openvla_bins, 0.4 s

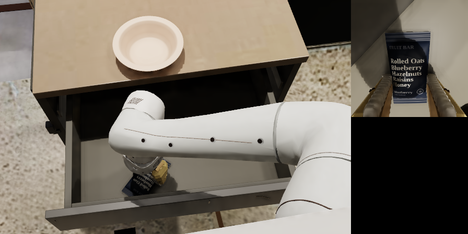R -67 140 929, 0 48 88, -82 -50 28, 56. Camera 690, 0 -48 -88

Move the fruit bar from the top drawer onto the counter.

128 123 118 128 128 128 24
